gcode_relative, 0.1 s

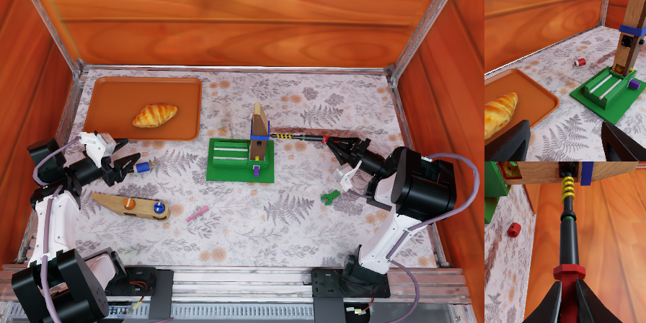R 356 -264 152, 55 84 0, 2 -1 100, 13. L 287 268 211, 66 -71 -24, -74 -67 -2, 51. Camera -146 5 957, 48 -2 -88, 0 -100 3

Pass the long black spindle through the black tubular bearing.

T1 G91 G1 X0.5 Y1.8 Z0.3 A0.0 B0.0 C0.0 S0.0
T2 G91 G1 X0.0 Y0.0 Z0.0 A0.0 B0.0 C0.0 S51.6
